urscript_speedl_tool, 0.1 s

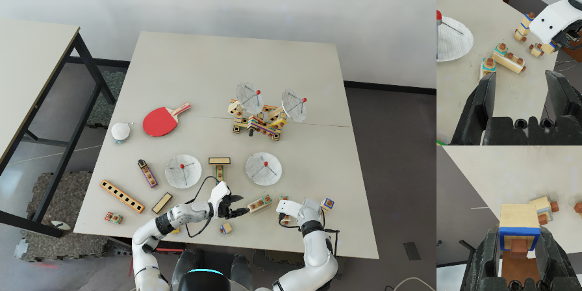R 335 946 168, 20 97 -15, 48 4 87, 31. L 99 867 232, 93 28 23, 33 -41 -85, 51. Camera 1050, 1 88 47, 100 -1 0

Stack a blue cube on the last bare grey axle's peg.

speedl(in_tool([-0.092, 0.040, 0.036, -0.14, 0.00, -0.63]), a=5) # right
rq_move(255) # right
speedl(in_tool([0.000, 0.000, 0.000, 0.00, 0.00, 0.00]), a=5) # left
rq_move(99) # left
